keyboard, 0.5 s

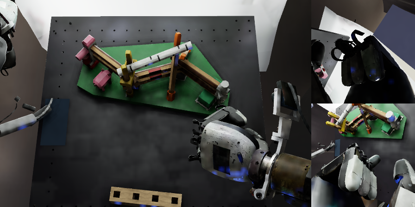R 118 726 233, 5 98 19, 98 -1 -21, 30, tips 40 99 67, 43 43 72, 23 74 2, 36 73 -13, 47 71 -29. L -322 707 400, 15 99 -1, -30 5 95, 19, tips 35 -94 75, 32 -47 77, 25 -73 17, 41 -70 5, 56 -67 -8. Camera 854, -3 93 37, 100 3 0

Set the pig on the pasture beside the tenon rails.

R> d13 r2 s3 k1 q1 z6 L> z6
